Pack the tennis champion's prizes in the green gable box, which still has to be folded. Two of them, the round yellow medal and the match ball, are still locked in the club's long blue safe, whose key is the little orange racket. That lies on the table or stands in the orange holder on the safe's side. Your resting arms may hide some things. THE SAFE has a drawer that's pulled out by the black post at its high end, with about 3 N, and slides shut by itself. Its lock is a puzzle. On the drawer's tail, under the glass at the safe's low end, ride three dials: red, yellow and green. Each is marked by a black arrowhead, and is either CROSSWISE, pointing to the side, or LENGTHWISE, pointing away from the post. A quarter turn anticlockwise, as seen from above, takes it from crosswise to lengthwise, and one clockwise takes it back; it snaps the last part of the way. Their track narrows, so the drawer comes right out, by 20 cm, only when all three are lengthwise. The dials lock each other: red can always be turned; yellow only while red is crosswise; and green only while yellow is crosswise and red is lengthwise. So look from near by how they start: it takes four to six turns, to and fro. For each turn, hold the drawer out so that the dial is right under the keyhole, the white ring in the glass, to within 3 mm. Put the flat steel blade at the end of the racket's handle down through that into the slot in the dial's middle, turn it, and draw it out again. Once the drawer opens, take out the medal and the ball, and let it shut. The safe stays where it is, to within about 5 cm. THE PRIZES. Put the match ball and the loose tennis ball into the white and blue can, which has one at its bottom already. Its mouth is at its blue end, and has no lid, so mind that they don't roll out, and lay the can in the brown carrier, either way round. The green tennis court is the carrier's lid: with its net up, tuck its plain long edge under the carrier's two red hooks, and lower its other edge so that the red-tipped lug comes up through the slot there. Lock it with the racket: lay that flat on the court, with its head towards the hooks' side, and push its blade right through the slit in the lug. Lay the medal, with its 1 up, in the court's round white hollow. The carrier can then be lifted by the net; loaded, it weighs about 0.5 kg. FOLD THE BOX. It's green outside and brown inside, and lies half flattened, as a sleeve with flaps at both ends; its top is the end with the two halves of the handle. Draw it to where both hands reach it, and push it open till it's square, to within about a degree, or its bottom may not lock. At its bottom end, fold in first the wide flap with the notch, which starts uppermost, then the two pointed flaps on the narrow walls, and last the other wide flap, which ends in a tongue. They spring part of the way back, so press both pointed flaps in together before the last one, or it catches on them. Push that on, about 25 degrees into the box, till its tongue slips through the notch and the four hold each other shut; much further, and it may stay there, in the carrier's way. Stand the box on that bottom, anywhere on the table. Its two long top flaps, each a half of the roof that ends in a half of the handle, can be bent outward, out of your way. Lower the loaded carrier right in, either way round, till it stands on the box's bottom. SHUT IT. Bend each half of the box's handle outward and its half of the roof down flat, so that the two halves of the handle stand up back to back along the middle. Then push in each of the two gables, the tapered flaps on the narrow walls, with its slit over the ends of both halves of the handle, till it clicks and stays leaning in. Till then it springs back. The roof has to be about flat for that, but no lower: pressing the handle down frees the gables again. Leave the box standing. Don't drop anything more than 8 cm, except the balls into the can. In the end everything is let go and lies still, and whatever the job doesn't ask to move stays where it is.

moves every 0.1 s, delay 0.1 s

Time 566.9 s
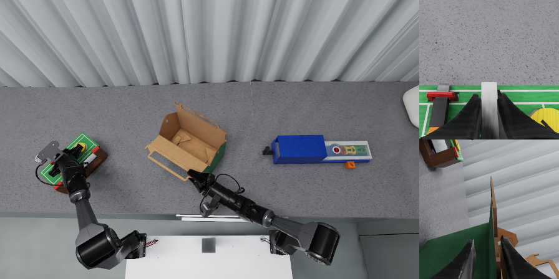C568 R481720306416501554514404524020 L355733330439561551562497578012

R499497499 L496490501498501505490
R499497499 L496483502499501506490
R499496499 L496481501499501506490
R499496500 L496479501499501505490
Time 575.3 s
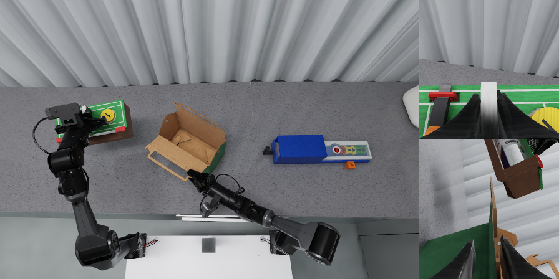C568 R481720306416501554514404524020 L400677348483547587598499520012

R499497500 L536484510505510499490
R499497500 L542483511505512499490
R499497500 L545483509505513498490
R499497500 L546485507504513498490
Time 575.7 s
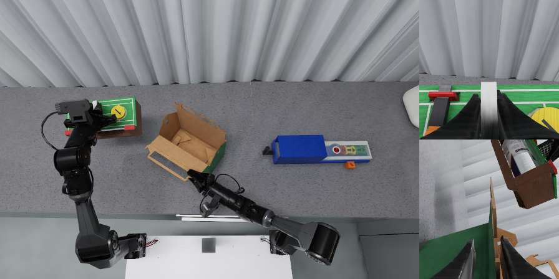C568 R481720306416501554514404524020 L411673350492544589600499509012

R499497499 L543488505503512498490
R499497499 L545492504503513498490
R499497500 L546495502503513498490
R499497500 L542496502502512498490
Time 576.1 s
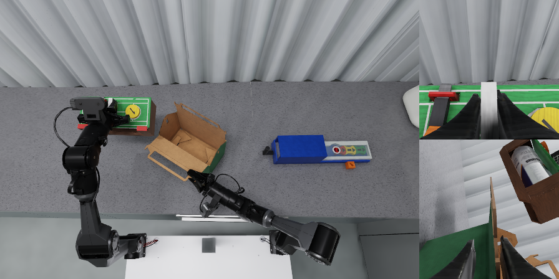C568 R481720306416501554514404524020 L424670350504543590600499496012

R499497500 L544496501503512497490
R499497500 L545496500503512497490
R499497500 L542496501503511497490
R499497500 L542494500503512497490
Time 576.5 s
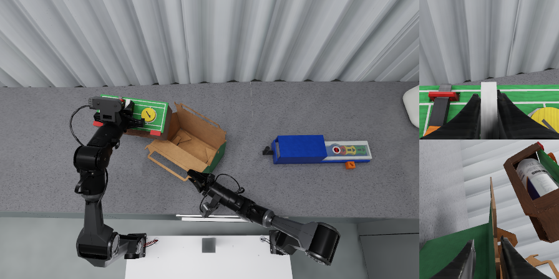C568 R481720306416501554514404524020 L438670349515543589599499483012

R499497500 L544494500504512497490
R499497500 L540493501504511497490
R499498500 L544494499504512496490
L545495497504512496490
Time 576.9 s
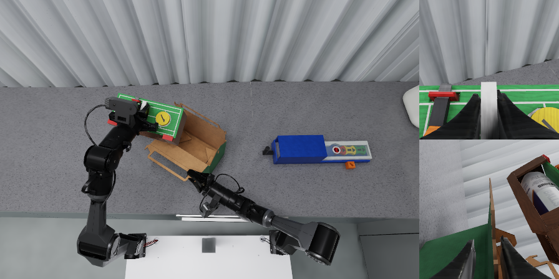C568 R481719306416501554514404524020 L450671348526543587596499472012

L537494498504510496490
L537496495504511496490
L538498493503511496490
L531497495503509496490
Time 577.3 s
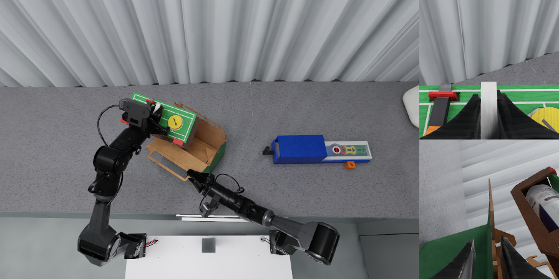C568 R481719306416500553515404524020 L460671346535541584592500462012

L530497492503509496490
L527497492503508497490
L527498491503508498490
L520495493503506497490
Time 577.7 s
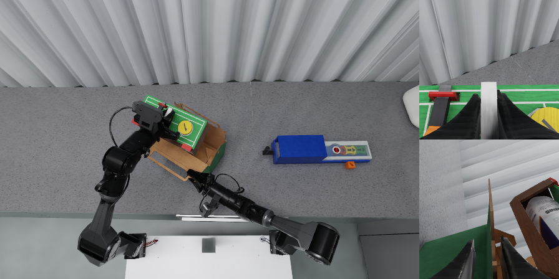C568 R481719306415500553515404524020 L469674344542542580589500454012

L516493494503505497490
L514492496504504497490
L514492495504504497490
L514493495504504497490
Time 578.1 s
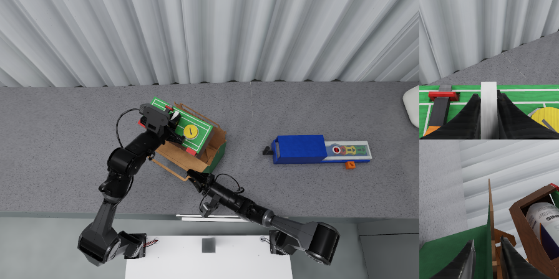C568 R481719306415500553515404524020 L473675342545543578587500450012

L513493496503504498490
L512493496503503498490
L512493496503503498490
L510493497503503497490
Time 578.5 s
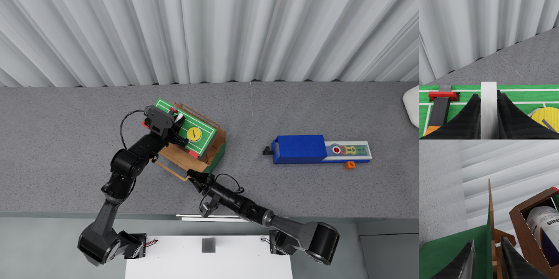C568 R481719306415500553515404524020 L476676340547544577585502447012

L508493499503502496490
L506492500503502496490
L506491500503502496490
L505489499503502496490
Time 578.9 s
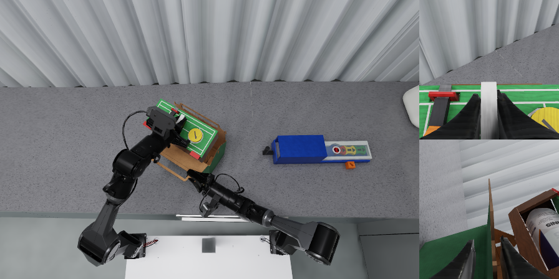C568 R481719306415500553515404524020 L477677340547544576585502447012

L505489499503501496490
L505489499503501496490
L505489499503501495490
L505489499503501495490
L505489500503501495490
L505489500503501495490
L505489499503501496490
L505489499503501496490
L505489499503501495490
L504489500502501495490
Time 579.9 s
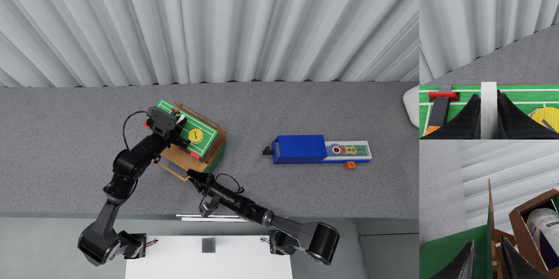C568 R481719306415500553515404524020 L477677340547544577584503446012

L504489500503501495490
L504489500503501495490
L505489499503501496490
L504490499502501496490
L504489500502501495490
L504489500503501495490
L504490500503501495490
L504490500502501496490
L504490499502501496490
L504489499502501495490
L504490500502501496490
L504490500502501496490
L504490500502501496490
L504492500502501496490
L504492500502501496490
L504493500502501496490
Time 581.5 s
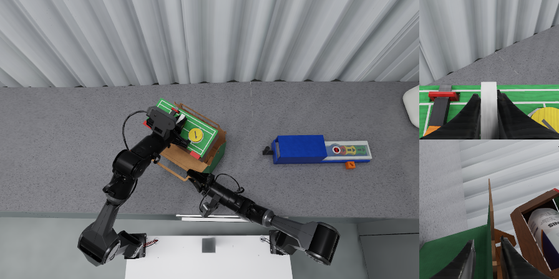C568 R481719306415500553515404524020 L477676340547543577584503446012

L504493500502501496490
L504493500502501496490
L504493500502501496490
L504493500502501496490
L503494500501501497490
L502495499
L502495499
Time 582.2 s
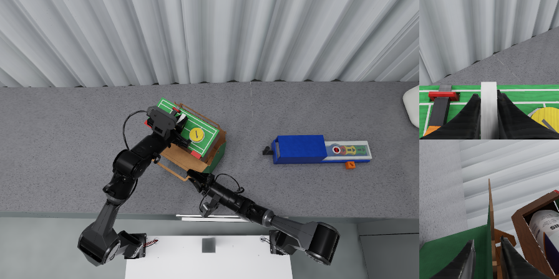C568 R481719306415500553515404524020 L478676340548542577584502446012

L502495499
L502495499
L506501503
L509507506499502498490
L511515510497502500490
L512522512495501501490
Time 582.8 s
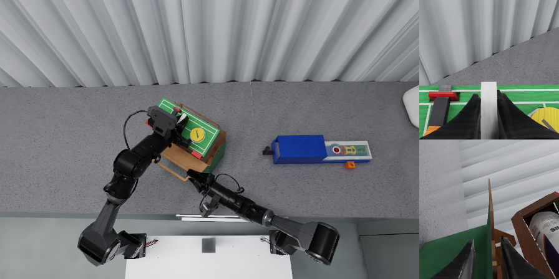C568 R481719306415500553515404524020 L479676340549542576584501445012

L511525513495501502490
L509525512495500502490
L508523510496500502490
L507520509497500502490
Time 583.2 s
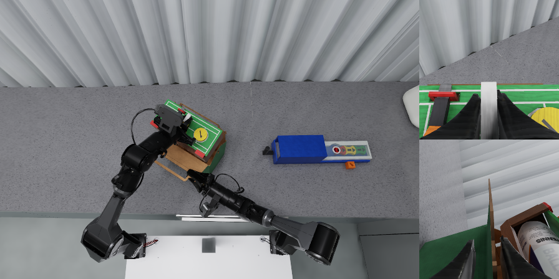C568 R481719306415500553515404524020 L481684344548548573583500445012

L507518507497500501490
L506518507498500501490
L505518506498500501490
L505518505498500501490
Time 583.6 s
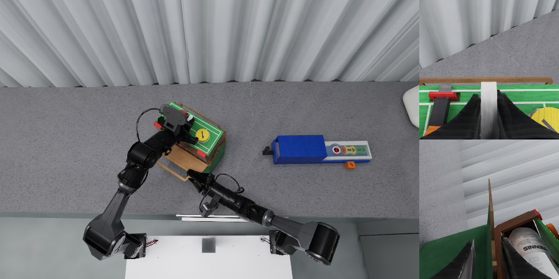C568 R481719306415500553515404524020 L483690346547551572584499445012

L505518504498501501490
L505518504498501502490
L505522504497501502490
L505525503497500502490
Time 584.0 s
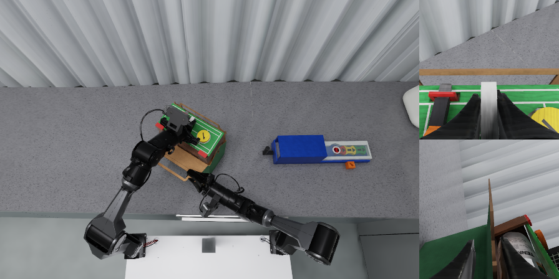C568 R481719306415500553515404524020 L483696348546554570584500445012

L505528503497500502490
L505529503496500502490
L504531503497500501490
L503533502
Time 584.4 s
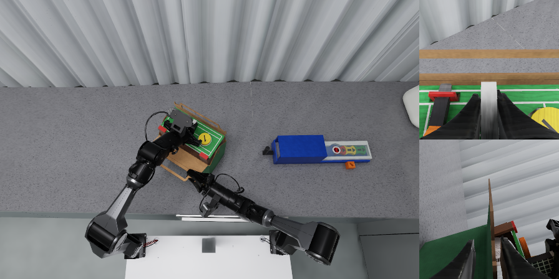C568 R481719306415500553515404524020 L485705349545558568584500445012

L502535502
L502535500
L502531499
L501525499
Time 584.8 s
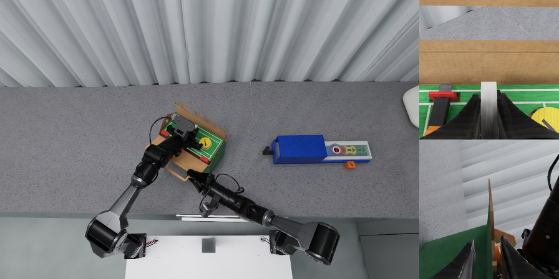C568 R481719306415500553515404524020 L485719350544560567584500445012

L501515498
L501510499
L501509499501500500490
L501509499
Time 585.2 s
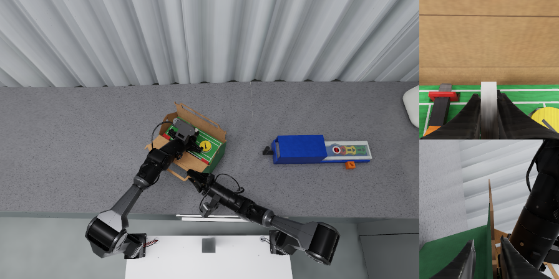C568 R481719306415500553515404524020 L485726350544559567584500445012

L501507498
L501507498
L501508499
L501509499
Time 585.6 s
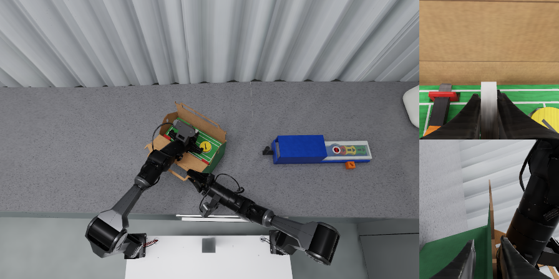C568 R481719306415500553515404524020 L485728350544559568584500445012

L501510499
L500510498
L500508498
L500507497
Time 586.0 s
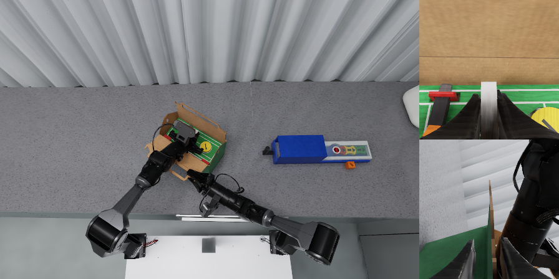C568 R481719306415500553515404524020 L485730351544558569584500446012

L500507497
L500507497
L499507497
L499507497
L499507497
L499507497
L500507497
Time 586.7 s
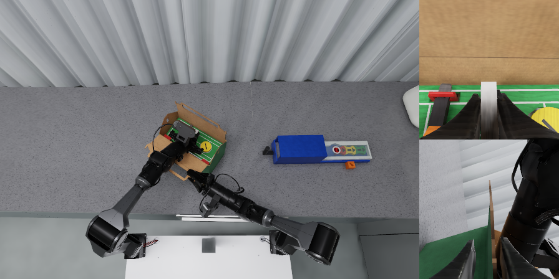C568 R481719306415500553515404524020 L485730351545557569584500445012

L499506497
L499506497
L499506497
L499506497
L499506497
L496520491493501505521
L494534485488501508521
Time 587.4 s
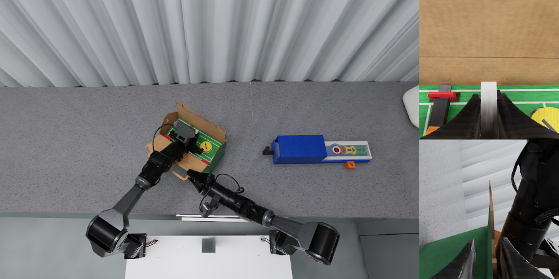C568 R481719306415500553515404524020 L485730351545557569584500445014

L493538483486502509515
L493522485487501508500
L494506488488501508500
L493491488489500507500
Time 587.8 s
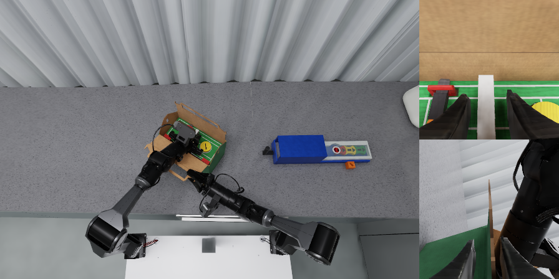C568 R481719306415500553515404524020 L485730349544560566583500444031

L491479490491500506500
L480476480492499505500
L470477470492500504500
L460482470492502503500
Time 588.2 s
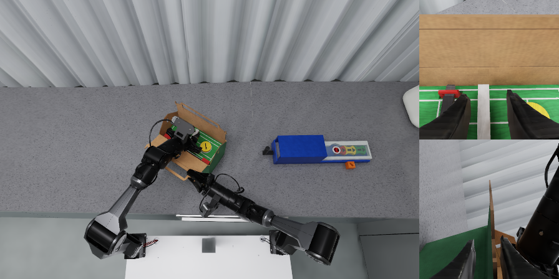C568 R481719306415500553515404524020 L483718346543563564583500444031

L456486474492504501500
L457494485492508499500
L460501494492511496500
L474508497492511497500
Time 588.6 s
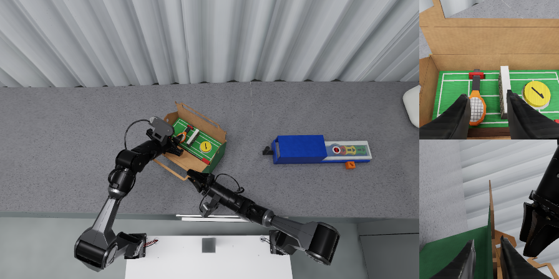C568 R481719306415500553515404524020 L467707341546562564581499442031

L479510502493513495500
L479510507493514493500
L485514506492513494500
L492517512493511495491
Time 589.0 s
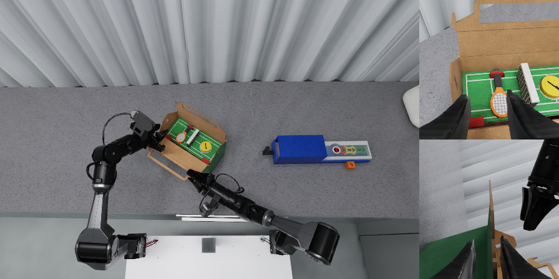C568 R481719306415500553515404524020 L455704345553558562577498436031

L498518517494508496491
L498517523495507496488
L497517526496506495492
L499517526496505495490
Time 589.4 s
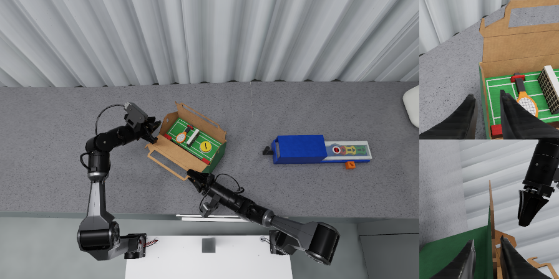C568 R481719306415500553515404524020 L450705354555556562574502433018

L502517522496504496493
L505516517495504496500
L508515508494505495500
L508514505494505495491
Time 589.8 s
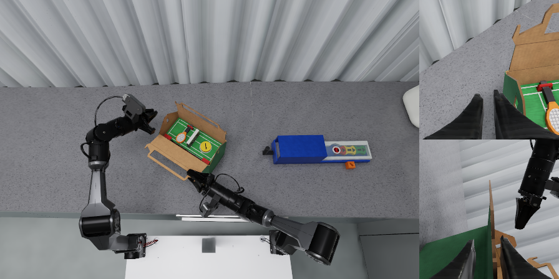C568 R481719306415500553515404524020 L446707363553554565575505434009

L509513503494505495491
L509512503494504495500
L509512502494504495500
L509513501494504495500
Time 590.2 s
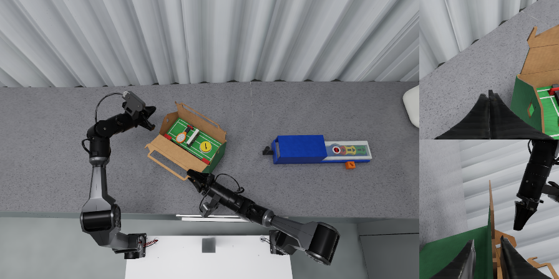C568 R481719306415500553515404524020 L445708367552554566575507435000

L510513501494505495500
L510513500494505495500
L510512499494505495500
L511511496493505494500
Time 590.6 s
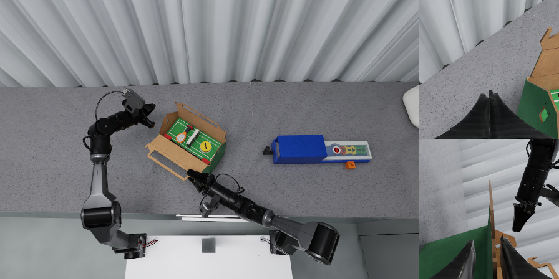C568 R481719306415500553515404524020 L445709371551553567576509435000

L511510494493505494500
L512509492493505494500
L512509491493505494500
L512509491493505494500
L512509491493506494500
L512510491493506494500
L512510491493506494500
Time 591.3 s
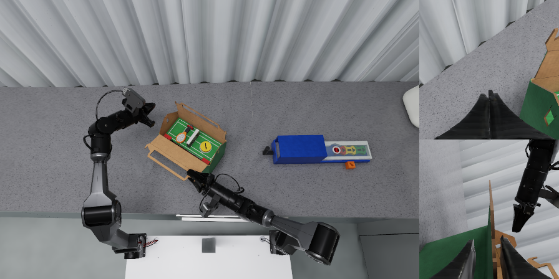C568 R481719306415500553515404524020 L444709372551553568576509436000

L512510490492505494500
L512510490492505494500
L512511491492505494500
L512511491492505494500
L512511491492505494500
R497497497 L512511490492505494500
R494494494500501499500 L512510490492505494500
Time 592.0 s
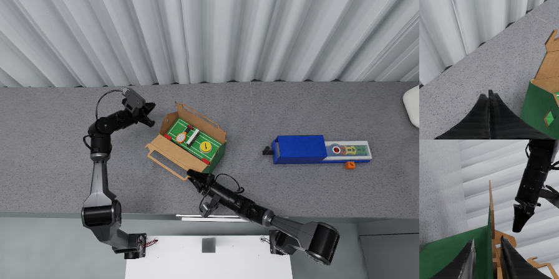C568 R480719306415500553515404523020 L444709372552553568576509435000

R492493492 L511510490493505495500
R491494492500502498500 L510510490493505496500
R495497495 L510510490493505496500
R498500498 L510510490493505496500
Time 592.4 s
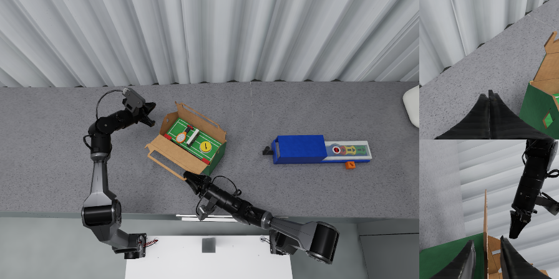C568 R478716304416499554515404522020 L445709372552552568576508435000

R500502499499500498481 L510510490493505496500
R500503499499500498481 L510510490493505496500
R500503500500500498493 L508509492494504497500
L506507494495503498500
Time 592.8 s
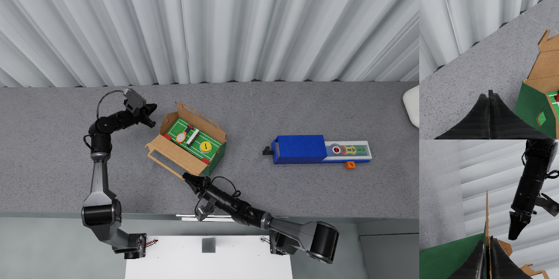C568 R477716303416500554514404522002 L446710371555553565575505433000

L503505496497502498500
L502503497
R502493502494500503499 L502502498
R505486506487499508499 L502502498
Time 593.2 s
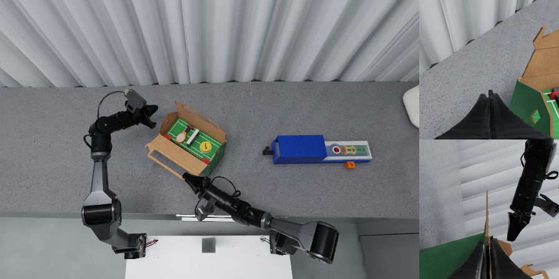C568 R477716303416500554514404522002 L447710370556554563574502433000

R508480509482499512499 L502503498
R510477512481499513499 L502502498
R512479514482499513499 L502502497
R513481515481499513499 L502502497
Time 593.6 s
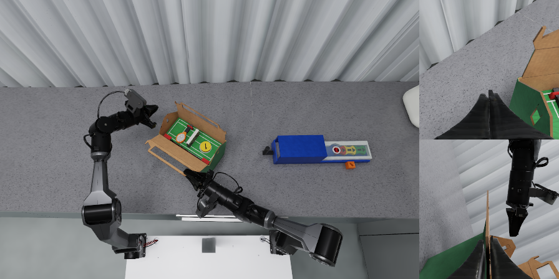C568 R479710306416501554525412540002 L447711370556554563574502433000

R513483516481499513499 L502502497
R514485518481500513499 L502502497
R515488519481500513499 L502502497
R516491520480500513499 L502502497
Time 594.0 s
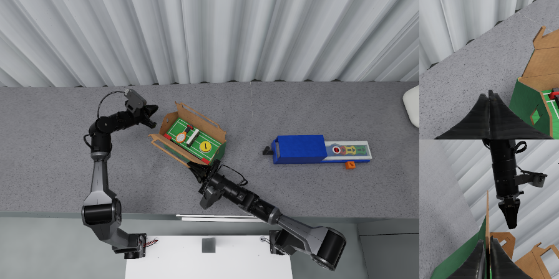C568 R482705311416500554537427557002 L447711370556554563574501433000

R517494521479500514499 L501501498
R517496522479500514499
R518499523479501513499
R518502524479501513499
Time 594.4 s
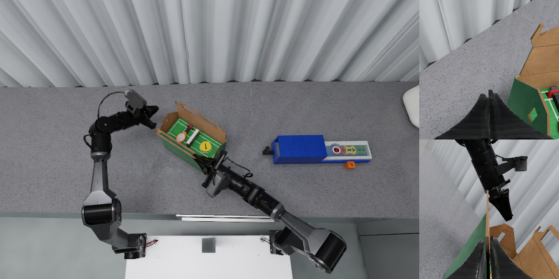C568 R487702317416500554546446571002 L447711369557554562573500432000

R519504526479502514499
R521506530478504514499
R518507526483505510499 L499503499
R516509523484504509499 L499503500
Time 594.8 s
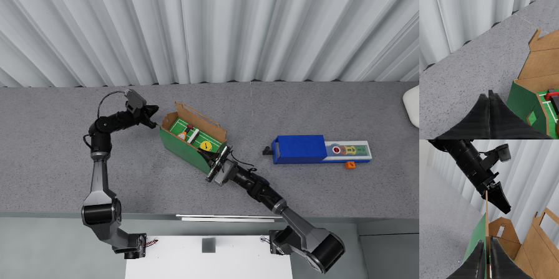C568 R491702323416499554551468580003 L447710369558553562573500432000

R514509519486503508499
R514509519486503508499
R511508515489503506499
R510508513490504506499
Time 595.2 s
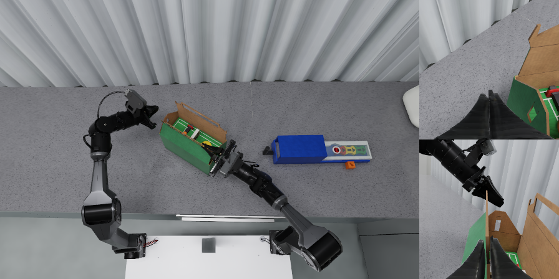C568 R493703327416499555554483582003 L447711369557554562573501431000

R510508513491504505499
R511509514490504506499
R512510515489504507499
R512510514489503507499
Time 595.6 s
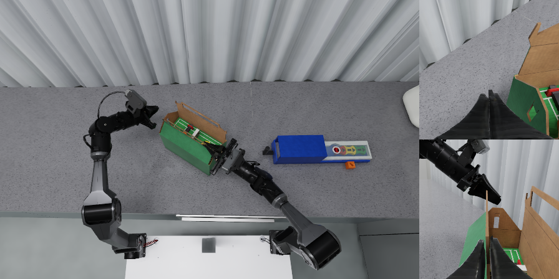C568 R494705329417499555555491583003 L447711369557554562573501431000

R510508512491503505499
R509506509494503503499
R507505508496504502499
R507505508497504502525
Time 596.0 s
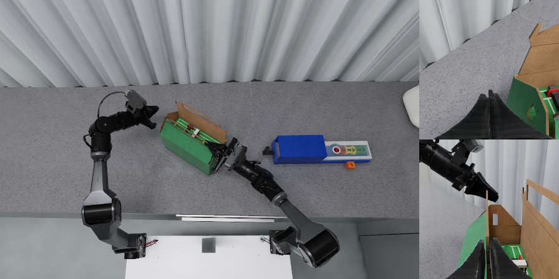C568 R495706331416499555555498584003 L447711369557554562573500432000

R507505507497504501525
R507504507496504502516
R507505507496504502500
R507505507496504502500
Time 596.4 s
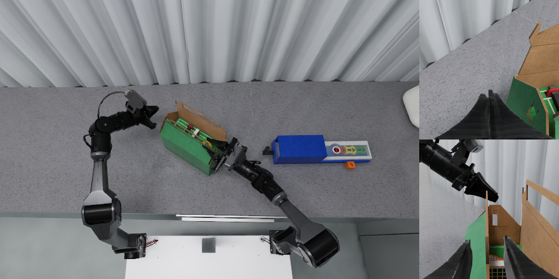C568 R495706331416499555555498583026 L447711369557554562573500432000

R507505507496504501500
R507505507496504502500
R507505507496504502500
R507505507497504501500
R507505507496504501500
R507505507496504502500
R507505507496504502500
R507505507497504501500
R507505507496504501500
R507505507496504502500
R507505507496504502500
R507505507497504501500
R507505507496504501500
R507505507496504502500
R507505507496504502500
R520503500495505499500
R533502493492506498500
R537502491491506498500
R541498498494510498500
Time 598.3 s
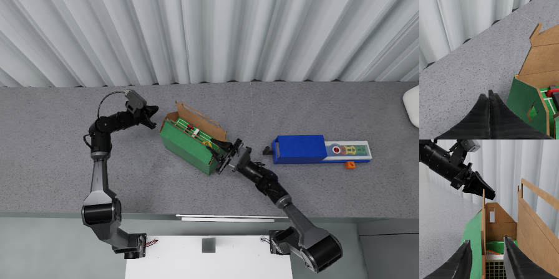C568 R500704329417501556556499583026 L447711369557554562573500432000

R544495508496515498500
R538497513496515498500
R536495523497518499508
R535491532500521500508
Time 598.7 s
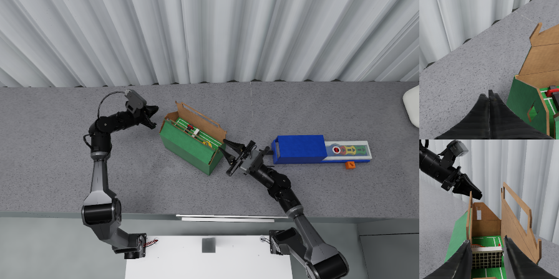C568 R510700328422503562562496579028 L447711369557554562573500432000

R530491530500519501500
R534491532500522500507
R538491535499524500506
R532495530498520500500
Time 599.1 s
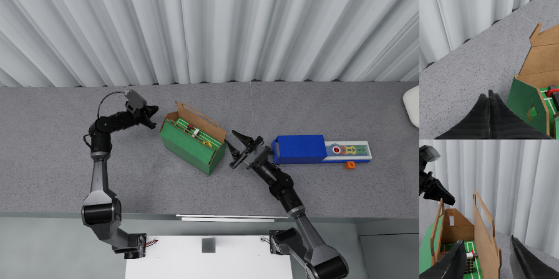C568 R517696335432501573573492568038 L447711369557554562573500432000

R534499529496521498507
R538501532494523497507
R543506533491525494511
R544511531488524493508
